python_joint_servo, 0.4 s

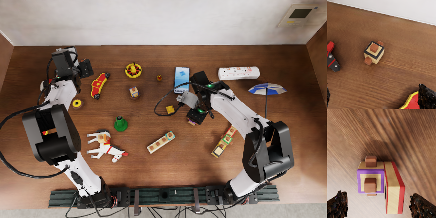R joints 19 102 72 -55 -1 -36, 323 -131 72, 9 5 -100, 82 -57 4, 56. L joints 14 116 81 -4 0 -1, 540 389 124, 75 19 -63, 25 -97 1, 85. Camera 14 29 860, 39 -2 -92, -2 -100 1
right.servo_j([0.339, 1.779, 1.257, -0.954, -0.016, -0.624])
right.gripper.move(0.056)
left.servo_j([0.244, 2.020, 1.406, -0.065, 0.000, -0.009])
left.gripper.move(0.085)

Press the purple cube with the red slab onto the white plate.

right.servo_j([0.345, 1.793, 1.250, -0.944, -0.009, -0.616])
right.gripper.move(0.057)
